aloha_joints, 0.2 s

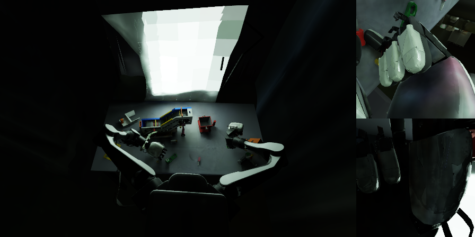R joints -38 -53 54 100 57 -138, 431 -309 57, 11 14 -98, -86 51 -2, 27, tips 30 98 74, 32 45 78, 27 73 8, 43 70 -3, 56 69 -17. L joints 61 -56 70 84 -68 59, 279 194 12, -1 -1 -100, -39 -92 1, 6, tips 28 -83 76, 28 -50 79, 22 -72 16, 38 -71 6, 54 -70 -5. Camera -198 31 1221, 54 4 -84, 9 -100 2
[1.073, -0.984, 1.214, 1.470, -1.194, 1.024, 0.06, 0.028, -0.083, 0.076, 0.028, -0.050, 0.079, 0.022, -0.072, 0.016, 0.038, -0.071, 0.006, 0.054, -0.070, -0.005, -0.665, -0.921, 0.936, 1.740, 0.995, -2.406, 0.28, 0.030, 0.098, 0.074, 0.032, 0.045, 0.078, 0.027, 0.073, 0.008, 0.043, 0.070, -0.003, 0.056, 0.069, -0.017]

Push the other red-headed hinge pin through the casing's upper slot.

[1.076, -0.988, 1.217, 1.468, -1.194, 1.027, 0.15, 0.028, -0.085, 0.076, 0.028, -0.050, 0.079, 0.022, -0.072, 0.016, 0.037, -0.071, 0.006, 0.054, -0.070, -0.005, -0.665, -0.921, 0.936, 1.740, 0.995, -2.406, 0.33, 0.030, 0.097, 0.074, 0.032, 0.045, 0.078, 0.027, 0.073, 0.008, 0.043, 0.070, -0.003, 0.056, 0.069, -0.017]
